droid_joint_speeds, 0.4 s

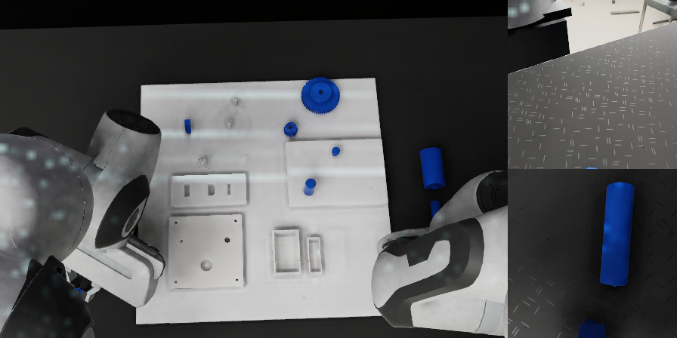R joints -10 16 0 -163 -1 180 32, 336 -308 28, 0 0 -100, 6 -100 0, 30. L joints -25 24 11 -140 11 120 -125, 312 215 43, -59 39 -71, 54 84 0, 12. Camera 147 -23 1006, 32 -2 -95, -6 -100 0

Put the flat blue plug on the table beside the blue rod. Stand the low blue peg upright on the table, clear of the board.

[0.00, 0.00, 0.00, 0.00, 0.00, 0.00, 0.00, 0.62, 0.00, 0.05, 0.00, 0.02, -0.01, 0.03, 0.00, 0.93]
